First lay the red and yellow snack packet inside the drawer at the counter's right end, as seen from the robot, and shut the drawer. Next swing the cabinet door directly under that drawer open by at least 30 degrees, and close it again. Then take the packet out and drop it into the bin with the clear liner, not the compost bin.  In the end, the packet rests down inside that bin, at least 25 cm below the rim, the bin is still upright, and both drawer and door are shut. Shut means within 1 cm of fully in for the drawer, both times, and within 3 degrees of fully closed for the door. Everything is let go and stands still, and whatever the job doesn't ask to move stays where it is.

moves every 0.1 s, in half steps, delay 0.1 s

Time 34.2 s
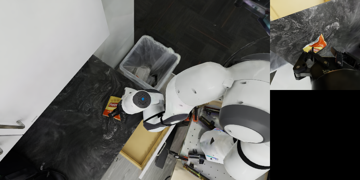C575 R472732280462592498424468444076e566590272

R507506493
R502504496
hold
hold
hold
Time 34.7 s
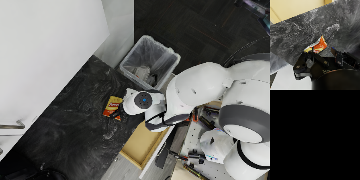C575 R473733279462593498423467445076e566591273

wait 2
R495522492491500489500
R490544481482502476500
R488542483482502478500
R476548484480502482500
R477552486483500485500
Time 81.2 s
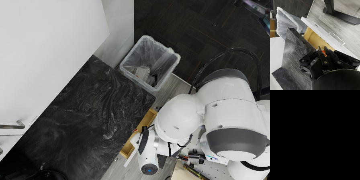C575 R511757257498590544494544410022e554597266

R471576464460524522500
R483582445457522518500
R495560426461516510500
R501538416462512505500
R506516405462508499500
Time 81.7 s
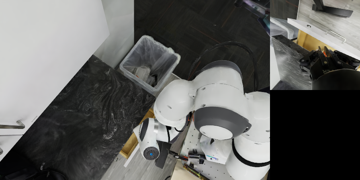C575 R514768255497596529480528406022e553603274

R509504401461508495500
R524500387457508490500
R537500376455508486500
R545500370450506484500
R546498367450506484500
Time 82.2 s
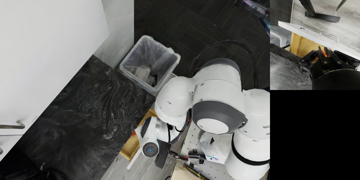C575 R519769246504599514476515404022e553606277

R545496370450504484500e505528536
R541494376453504486500
R536492382457502490500
R532490391461502493500
R516490408470500497500
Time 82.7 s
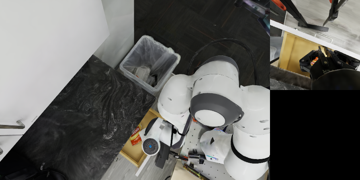C575 R529770234515599497475501403022e554608281

R501488426474502500500
R475488462477500508500
R453490494475498516500
R440490521474498522500
R431494542474496526500
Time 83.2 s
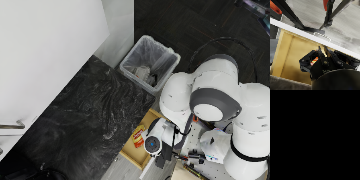C575 R531770231515598489476492403022e557610285

R430496548476496528500
R431498540478496528500
R436498526480496526500
R442496505484496520500
R444496497485496517500
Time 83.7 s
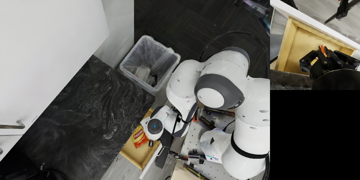C575 R526770243506598482479484404022e563611292

R445494495485496517500
R446494497485498517500
R448494499487498517500
R450494500487500517500e508518517
R450494498487498517500
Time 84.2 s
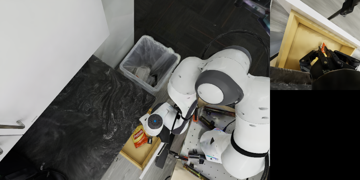C575 R524771246503598480481481404022e565613294

R450494498487498517500
R451492496487498515500
R455492492487500513500
R459492488489500513500
R458490484489500511500
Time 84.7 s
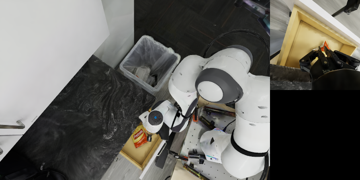C575 R523771249501598479482479404022e565613295

R458490482489500511500
R458490482489500511500
R458490482489502511500
R464492483491502509500
R475494488495502507500
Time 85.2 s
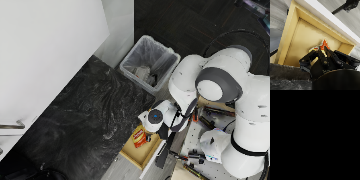C575 R520770248498597476483476404022e566614296

R485498493
R496498496
hold
hold
hold
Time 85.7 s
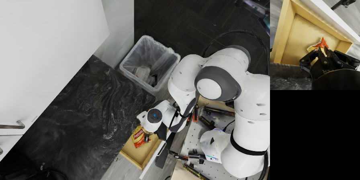C575 R517770246496596474483474405022e566615297

hold
hold
hold
hold
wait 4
R505520490500504500540
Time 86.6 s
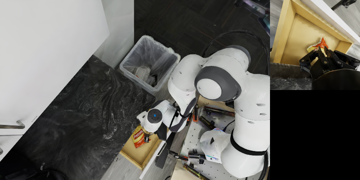C575 R517770246496596474484474405022e565616297

R508540475500506500540
R507562465500508498540
R502576458500510498540
R495568464498508498534
R491570471498506498525
